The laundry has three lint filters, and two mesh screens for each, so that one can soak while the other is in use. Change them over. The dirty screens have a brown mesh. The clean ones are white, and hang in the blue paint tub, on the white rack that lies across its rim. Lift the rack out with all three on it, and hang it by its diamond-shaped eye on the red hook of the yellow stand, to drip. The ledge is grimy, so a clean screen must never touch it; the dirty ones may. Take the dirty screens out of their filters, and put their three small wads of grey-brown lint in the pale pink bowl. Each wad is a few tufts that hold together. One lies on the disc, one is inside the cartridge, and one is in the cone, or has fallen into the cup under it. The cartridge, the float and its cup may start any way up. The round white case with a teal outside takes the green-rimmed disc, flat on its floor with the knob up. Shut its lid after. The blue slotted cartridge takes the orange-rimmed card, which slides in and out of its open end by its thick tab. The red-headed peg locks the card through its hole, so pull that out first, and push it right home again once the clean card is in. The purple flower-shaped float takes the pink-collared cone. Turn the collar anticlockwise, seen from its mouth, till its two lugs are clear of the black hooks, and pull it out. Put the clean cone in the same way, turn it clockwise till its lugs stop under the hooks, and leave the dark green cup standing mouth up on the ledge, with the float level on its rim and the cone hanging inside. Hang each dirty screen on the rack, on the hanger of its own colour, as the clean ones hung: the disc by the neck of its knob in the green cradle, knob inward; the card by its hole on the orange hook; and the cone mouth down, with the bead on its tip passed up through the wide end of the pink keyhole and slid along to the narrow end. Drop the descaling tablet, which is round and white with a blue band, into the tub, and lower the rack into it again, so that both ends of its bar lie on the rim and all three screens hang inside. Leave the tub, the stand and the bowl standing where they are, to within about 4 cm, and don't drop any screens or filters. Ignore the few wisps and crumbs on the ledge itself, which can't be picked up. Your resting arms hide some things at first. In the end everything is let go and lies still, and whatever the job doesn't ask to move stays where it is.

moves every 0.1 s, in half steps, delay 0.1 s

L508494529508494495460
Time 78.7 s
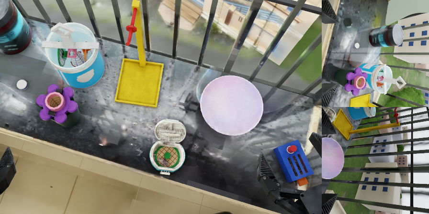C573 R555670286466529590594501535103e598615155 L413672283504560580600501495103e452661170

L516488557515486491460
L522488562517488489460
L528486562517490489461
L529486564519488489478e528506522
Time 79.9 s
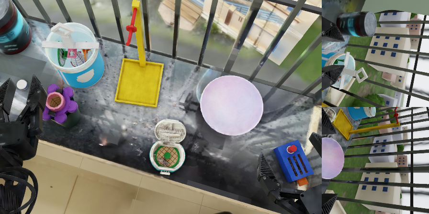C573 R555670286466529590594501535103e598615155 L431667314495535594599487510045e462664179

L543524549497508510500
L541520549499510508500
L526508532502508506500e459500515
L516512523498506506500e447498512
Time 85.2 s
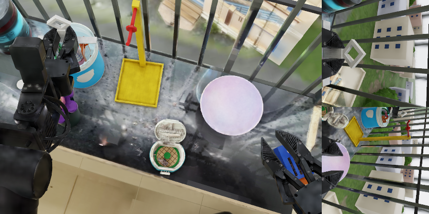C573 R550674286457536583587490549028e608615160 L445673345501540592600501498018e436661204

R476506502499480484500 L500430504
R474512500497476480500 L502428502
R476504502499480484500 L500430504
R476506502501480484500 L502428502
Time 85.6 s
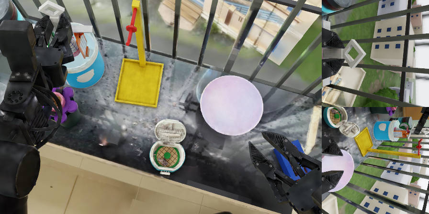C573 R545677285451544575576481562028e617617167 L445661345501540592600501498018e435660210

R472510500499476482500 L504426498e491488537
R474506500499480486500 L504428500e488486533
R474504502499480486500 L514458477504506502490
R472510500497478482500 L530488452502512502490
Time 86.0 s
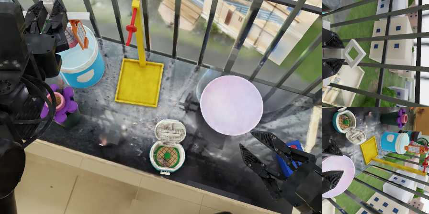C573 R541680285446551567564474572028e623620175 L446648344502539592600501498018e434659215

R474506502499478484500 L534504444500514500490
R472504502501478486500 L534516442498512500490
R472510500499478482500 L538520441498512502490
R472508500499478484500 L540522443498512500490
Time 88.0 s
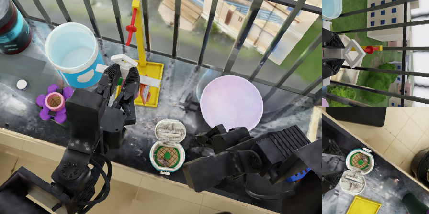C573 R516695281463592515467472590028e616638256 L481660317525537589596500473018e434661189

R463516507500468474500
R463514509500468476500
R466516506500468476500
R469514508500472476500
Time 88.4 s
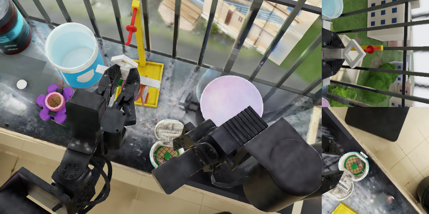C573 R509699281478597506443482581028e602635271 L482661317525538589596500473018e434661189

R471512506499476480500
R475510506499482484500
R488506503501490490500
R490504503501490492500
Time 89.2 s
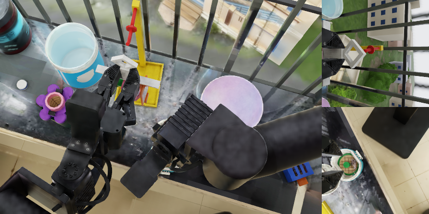C573 R503702282495600501425496566028e586631281 L481661317525538589596500473018e434661188

R490506501501490492500e468480520
R494504502500494494500e477478518
R498498506
R500498504
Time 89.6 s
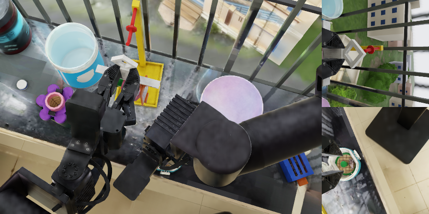C573 R501703281500600500422500562028e582629284 L481661317525538589596500473018e434661189

R500500500
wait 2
R502506506 L504502524498500500490
R505512512 L507504549496498502490
R507536513 L508498557
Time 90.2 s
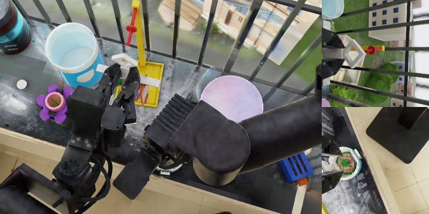C573 R501704282500600500421500562028e581629284 L482662319524539589596500474018e435661191

R506550506 L509492547
R506552498 L508496535
R504544494 L506498527
R502536494 L507496521
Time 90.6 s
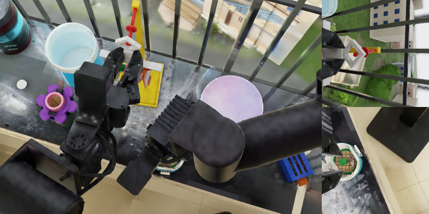C573 R502712284500600501422499562028e582631282 L483663327524540589597500474018e437662200

R502530494 L505498516
R500520496 L503498512
R502510496 L503498510
R500504496 L503498510
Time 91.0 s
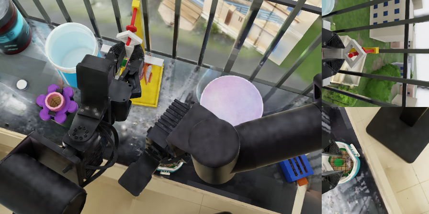C573 R502717284500600501422499562028e582633281 L483663330524540589597500474018e437662202

R500504496 L503502508
R500504496 L502506506e488496505
R502502498 L504510504e488496503
L500512504
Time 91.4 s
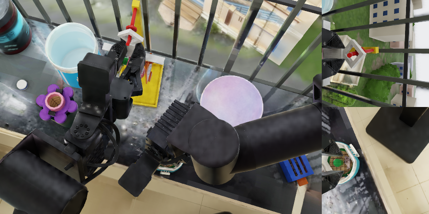C573 R502717284500600500422500562028e582633281 L484664331524539589597500474018e437662202

L500510502
L500506500
L502504498
hold
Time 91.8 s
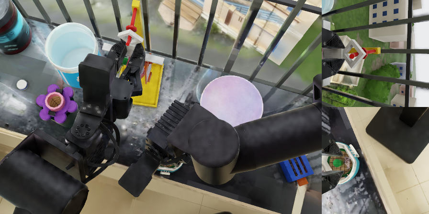C573 R502717284500600500422500562028e582633281 L483665332524539589597500474018e436662202

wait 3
L500502500498500500521
L500502500498500500521
L500500500500500500518
L498496502500500500508
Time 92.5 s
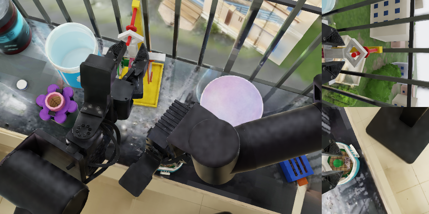C573 R502717284500600500422500562028e582633281 L484666331524540589597500474033e436662202

hold
hold
hold
hold
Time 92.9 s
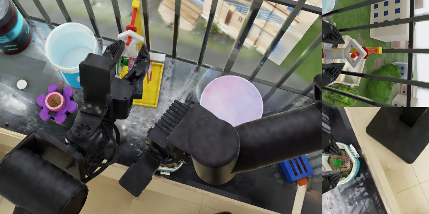C573 R502717284500600500422500562028e582633281 L483666331524540588597500474037e436662202

L495490484
L492484465
L485488453
L482496449
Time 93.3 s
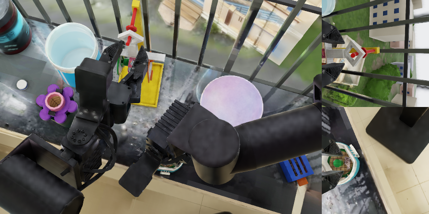C573 R502717284500600500422500562028e582633281 L483663328524539589596500474037e435662200

L471522454492496501500
L469540462488492503500
L472542470488494503500
L480534476492496501500
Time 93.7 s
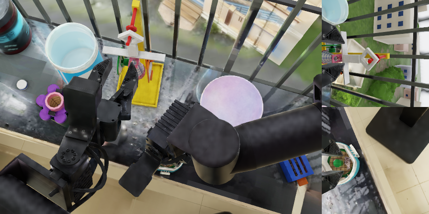C573 R502717284500600500422500562028e582633281 L477666320521544587597500477037e434661193

L481532483494496502500
L487528485494496502500
L487524489494496502500
L491520491
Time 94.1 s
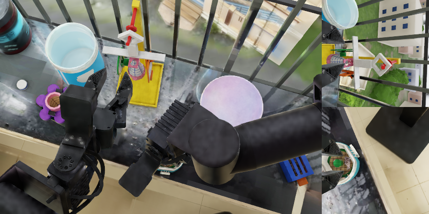C573 R502717284500600500422500562028e582633281 L474671317518547586598500479037e433661189

L492518493496498502500
L493518491
L492516493496498502500
L491518491
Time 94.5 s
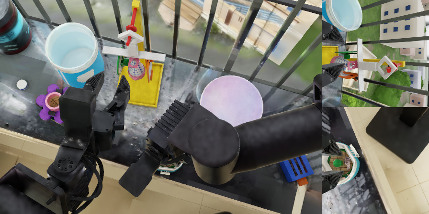C573 R502717284500600500422500562028e582633281 L473673316517549586598501481037e433661188

L492516493
L496514494e508502497
L498508496e510504501
L502506496
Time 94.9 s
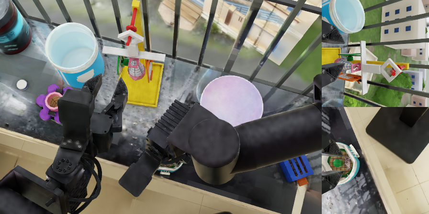C573 R502717284500600500422500562028e582633281 L471675316516549585598501481037e434661187

hold
L500504498
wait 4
L500500500498500500483
L500500500498500500483
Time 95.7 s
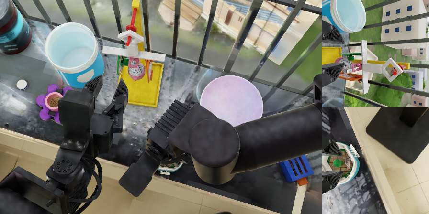C573 R502717284500600500422500562028e582633281 L472675315516550585598501481036e434661187

L500494504500500500486
L498496502500500500494
hold
hold
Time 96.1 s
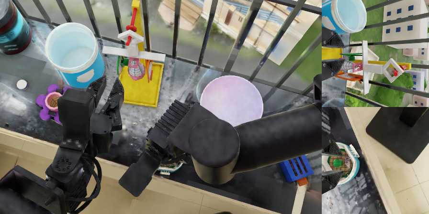C573 R502717284500600500422500562028e582633281 L471675315516551585598500481021e434661187

hold
hold
L505510518500498498500
L510520533500496496500
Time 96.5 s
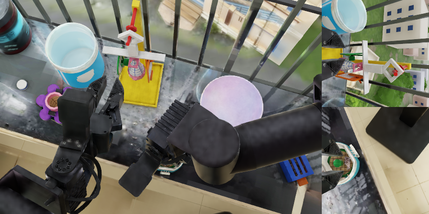C573 R502717284500600500422500562028e582633281 L472675316516551585598500481021e435661188

L512524529
L510520525498498498500
L506516523
L507514521500498498500
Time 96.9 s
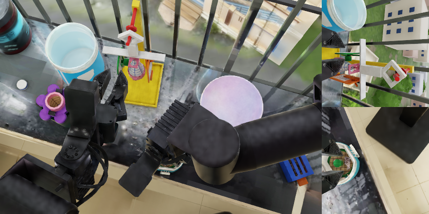C573 R502717284500600500422500562028e582633281 L473679321515551585599498483021e437662191

L505512516
L505512508
L503508508
L503508510
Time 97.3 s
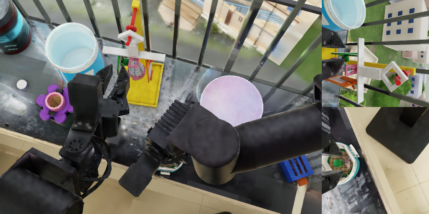C573 R502717284500600500422500562028e582633281 L474681324515550585599498484021e438663193

L503508510
L503510510
L505510510
L504508506
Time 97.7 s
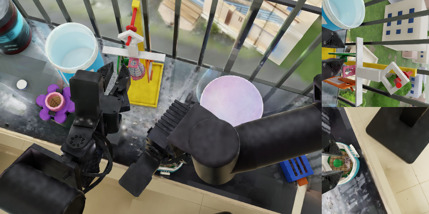C573 R502717284500600500422500562028e582633281 L474682326515550585599498484021e438663195

L502502502
L502502500
hold
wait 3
L500502498498500498480
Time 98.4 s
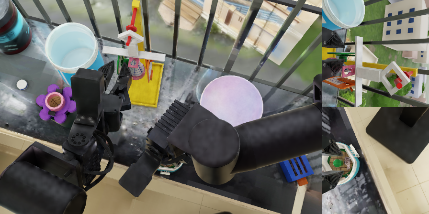C573 R502717284500600500422500562028e582633281 L474682327515550585599498484021e439663196

L500502498498500498480
L498500500500500500487
hold
hold
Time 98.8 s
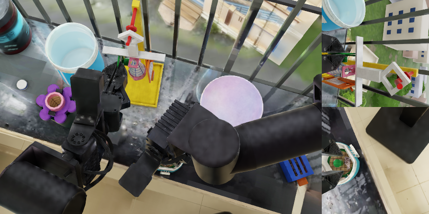C573 R502717284500600500422500562028e582633281 L474682327515550585599497484003e439663196

hold
L500488498
L500476498
L496474498
L496482494
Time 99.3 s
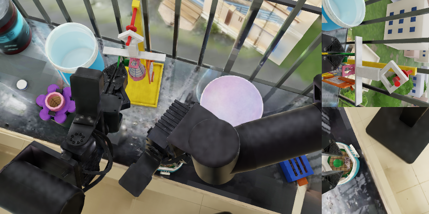C573 R502717284500600500422500562028e582633281 L475681326516551584599497483003e439663196

L495494484
L495502480
L495502482
L497500488
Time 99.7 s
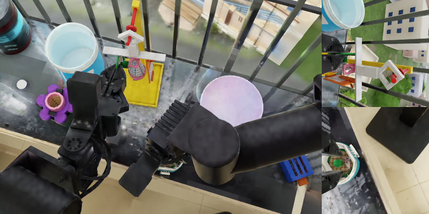C573 R502717284500600500422500562028e582633281 L474679324516551585599497484003e438663194

L497500490
L497500488
L497500486
L497500486e487496485
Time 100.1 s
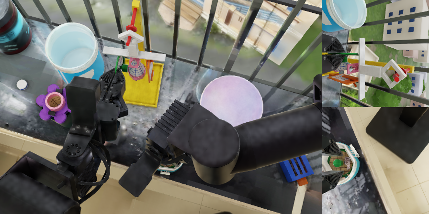C573 R502717284500600500422500562028e582633281 L474679321516551585599497484003e438663192

L497500490e487496489
L496500496
hold
hold
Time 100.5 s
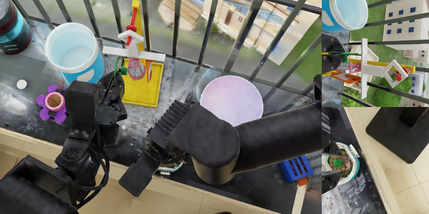C573 R502717284500600500422500562028e582633281 L473679320516551585599497484003e436662190

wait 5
R500500500500500500472
R500500500500500500472
R500500500500500500481
R500500500500500500486
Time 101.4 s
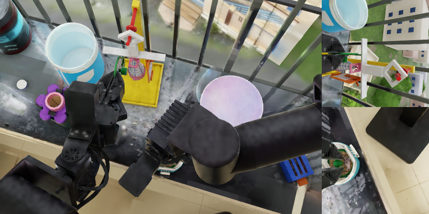C573 R502717284500600500422500562016e582633281 L473679320515551585599497484003e436662190

R500500500500500500486
R500500500500500500486
R500480500 L492500469
R500460500 L486500441
R496464504 L488506449
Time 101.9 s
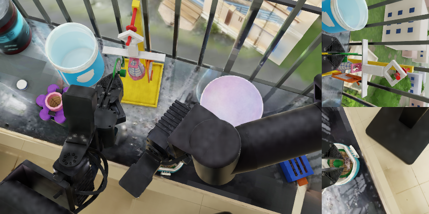C573 R502715283500600500422501562016e582632281 L472678317515550585599497484003e436661188

R498460506 L496508476
R502448504 L500502494
R516436507502498500490
R531434510502496500490
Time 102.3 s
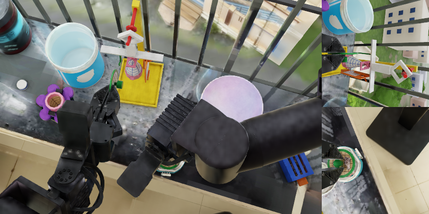C573 R503706282501600499421501562016e583629283 L471679312515550585599497484003e434660182

R539434511502496500490
R524456508
R528468522502492500490
R544468535502488500490e552450506
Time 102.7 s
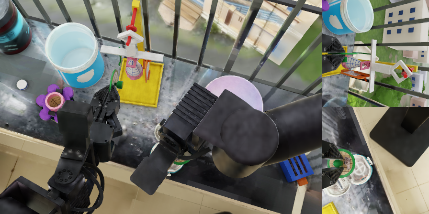C573 R509696284501600500419501559016e591623285 L471679312515550585599497484003e434660182

R553460550504488500490e562442502
R533470539504492500490
R531486542502490500490
R538496551502484500490
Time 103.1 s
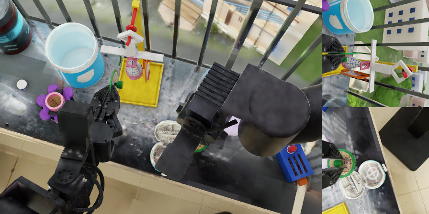C573 R517691290501600500415501552016e600615285 L471679312515550585599497484003e434660182

R549496570502486500490
R535496549502492500490
R534500551502490500490
R538506551500482502490
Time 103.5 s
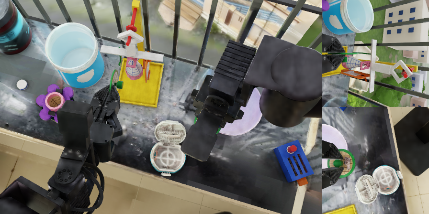C573 R525691299500600500410500543016e607611282 L471679312515551585599497484003e434660182

R551508566502484500490
R537504549502490500490
R537510545506488498490
R543518547508482499490
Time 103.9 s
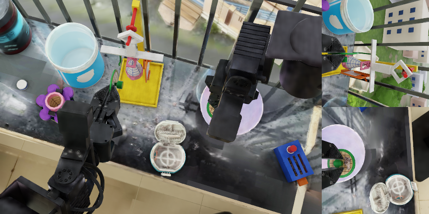C573 R532692309500600501405499532016e612608281 L471679312515551585599497484003e434660182

R549520550508484499490
R532518532522492498490
R517520517536496497490
R503522490536496499490
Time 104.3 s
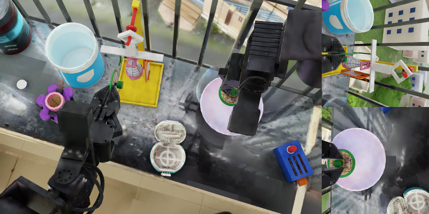C573 R540696318501599515403497523016e615607278 L471679312515551585599497484003e434660182

R501522484536498499490
R499522482536498499490
R500524476534498498490
R502524474534500498490e502554474
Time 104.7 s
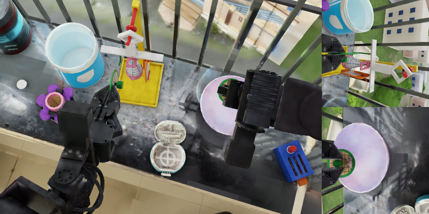C573 R540698318501590544402492520016e618612274 L471679312515551585599497484003e434660182

R500524472536500499490e494560473
R498526466534500498490
R498524466532500498490
R500522470530500498490
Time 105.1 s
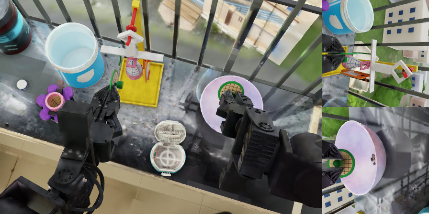C573 R540700316502573568402487517016e617622270 L471679312515551585599497484003e434660182

R502522474526500496490
R502520478522500498490
R499516482522500498490
R501514484522500498490e488544467
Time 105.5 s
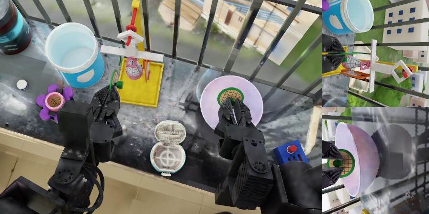C573 R540702312503558582402485514016e613631267 L471679312515551585599497484003e434660182

R499514484522500498490e491546461
R505512486514502499490
R503510490
hold
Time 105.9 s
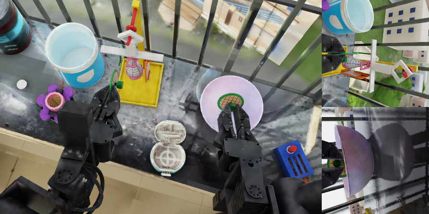C573 R540704310503547588402484512016e611638262 L471679312515551585599497484003e434660182

hold
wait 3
R501470488486492501490
R504438476470484502490
R506418472466480504490
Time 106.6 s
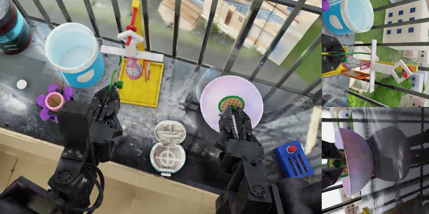C573 R540701308501554584402485510016e614634262 L471679312515551585599497484003e434660182

R506420472468482502490
R508438467466484498490e559420484
R505448464466486496490e547430481
R507464460468488496490
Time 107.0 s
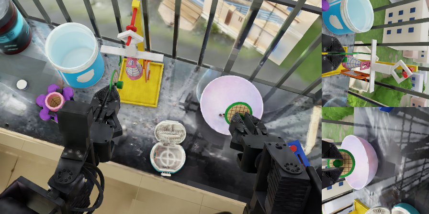C573 R542690299493575566401488502016e627617261 L471679312515551585599497484003e434660182

R505478460468488494490
R507498458467488492490
R505508460469486492490
R509528459469486490490
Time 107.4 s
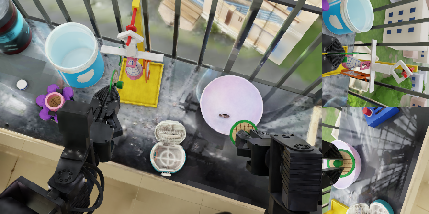C573 R544689289493590543400494496016e631609261 L471679312515551585599497484003e434660182

R511542461469488488490
R503528480480494493490
R501534484482492497490
R504550470476488496490
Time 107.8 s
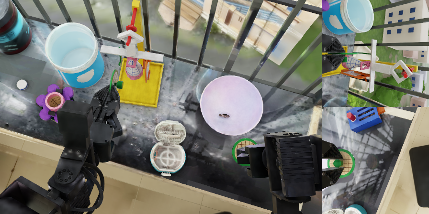C573 R545696281496597524401499489016e629608264 L471679312515551585599497484003e434660182

R508548475478490494490
R506548478480492495490
R503548480482492497490
R505546480484492497490e486524505
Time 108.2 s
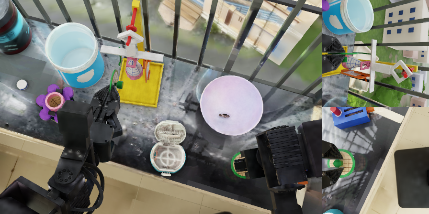C573 R546706276498600510402500482016e626610266 L471679312515551585599497484003e434660182

R505538480486494497490e488524503
R501524486490498499490
R501520492
R500520496496498500490
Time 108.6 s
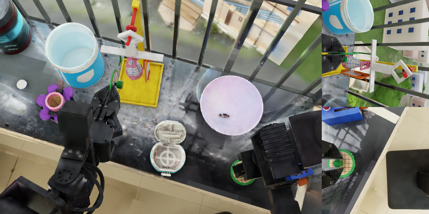C573 R547712274499600502402500479016e624614267 L471679312515551585599497484003e434660182

R500520494
R500516494
R500514494
R500516496
